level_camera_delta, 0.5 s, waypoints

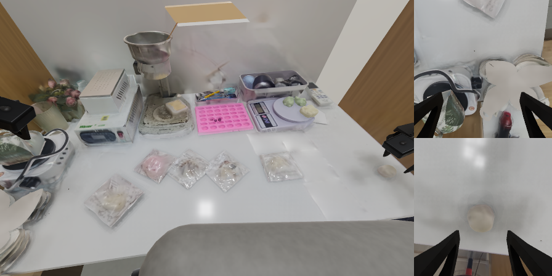R 514 372 266, 1 100 -1, -26 1 97, 53. L -379 243 196, 0 100 -1, -2 -1 -100, 88. Base. Camera 427, 0 72 69, 100 0 0

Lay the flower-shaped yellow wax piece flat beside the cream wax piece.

R436451608503463501522 L500500500500500500501 B500500499
